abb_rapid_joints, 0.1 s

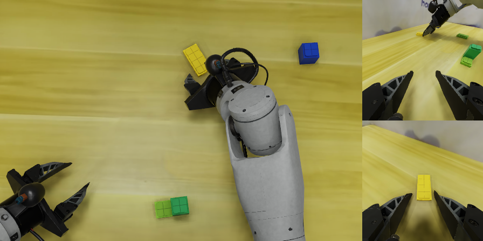R joints -92 -93 80 -99 -30 49 35, 465 -38 10, 58 34 -74, 51 -86 0, 57. L joints 141 -73 -114 -121 -2 7 -54, 242 203 51, 58 -58 -57, -71 -70 0, 57. Camera 115 3 1078, 22 0 -98, 0 -100 0
T_ROB_R: MoveAbsJ [-92.3,-93.2,79.9,-99.1,-30.0,49.2,34.9], vmax, fine, tool0;
T_ROB_R: g_MoveTo 56.8;
T_ROB_L: MoveAbsJ [141.1,-73.1,-113.7,-121.2,-1.7,7.1,-54.1], vmax, fine, tool0;
T_ROB_L: g_MoveTo 56.7;

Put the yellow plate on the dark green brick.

T_ROB_R: MoveAbsJ [-92.0,-93.4,80.2,-98.5,-30.1,48.5,35.0], vmax, fine, tool0;
T_ROB_R: g_MoveTo 19.2;
T_ROB_L: g_MoveTo 57.6;
